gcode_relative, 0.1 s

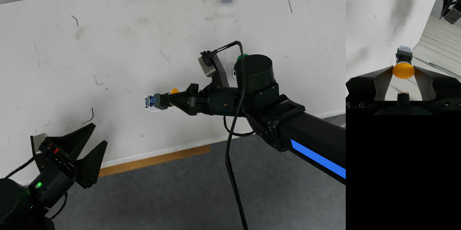R 409 -9 162, 37 83 -43, -20 52 83, 41. L 343 157 203, 65 -75 -9, -24 -9 -97, 70. Camera 172 40 817, 30 -5 -95, -18 -98 0

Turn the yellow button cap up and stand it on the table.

T1 G91 G1 X1.1 Y0.4 Z-6.7 A-3.9 B-0.4 C-0.4 S0.0
T2 G91 G1 X0.0 Y0.0 Z0.0 A0.0 B0.0 C0.0 S71.9
